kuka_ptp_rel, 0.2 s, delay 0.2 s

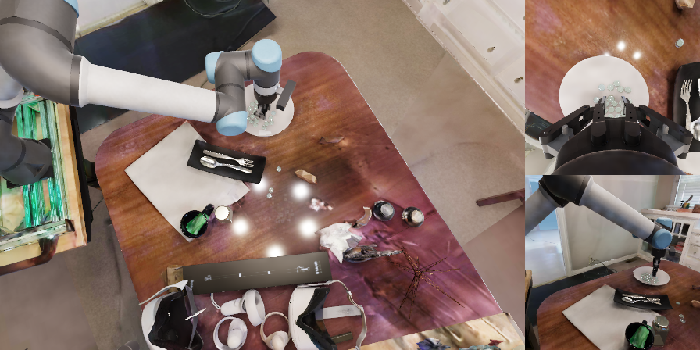R joints -192 -38 67 -119 -90 29, 788 -37 68, 0 0 -100, -67 -74 0, 30. Camera 637 -489 948, 8 26 -96, 96 -29 0

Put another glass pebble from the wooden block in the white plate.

PTP_REL {A1 -3.79, A2 0.45, A3 -1.00, A4 0.48, A5 0.00, A6 -0.96}
